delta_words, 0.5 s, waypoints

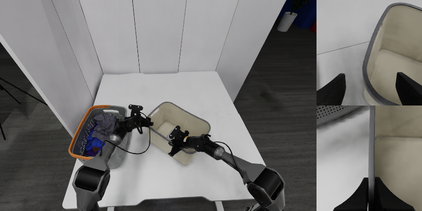R 74 772 436, -50 76 42, 60 -4 80, 6. L -80 724 565, 34 64 69, 93 -14 -33, 60. Camera 968, 0 73 68, 100 0 0

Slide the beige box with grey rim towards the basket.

R left 1 down 7 near 7 tipnear 2 tipright 1 close 6 L right 5 down 2 away 11 tipaway 1 tipright 1 close 2
